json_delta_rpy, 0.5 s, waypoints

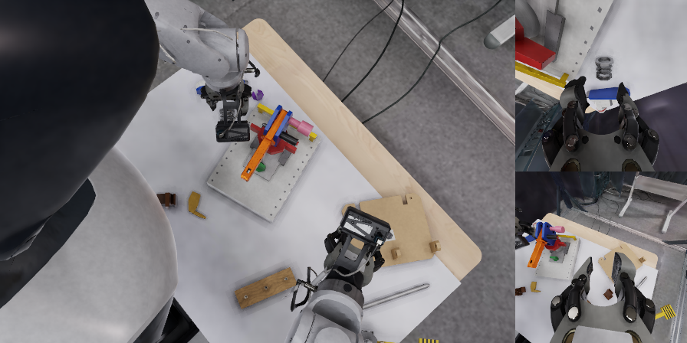R 372 -203 248, 80 37 -47, 42 -91 -1, 35. L 375 187 70, 1 -1 -100, -79 61 -1, 51. Camera 142 -192 1115, 17 20 -96, 76 -65 0

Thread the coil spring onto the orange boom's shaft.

{"right": {"position": {"x": 0.0, "y": 0.1, "z": 0.7}, "rotation": {"roll": 0.0, "pitch": -0.1, "yaw": 0.2}, "grip": 0.30}, "left": {"position": {"x": -3.8, "y": 1.8, "z": -48.3}, "rotation": {"roll": 0.6, "pitch": 0.5, "yaw": -0.1}, "grip": 0.43}}
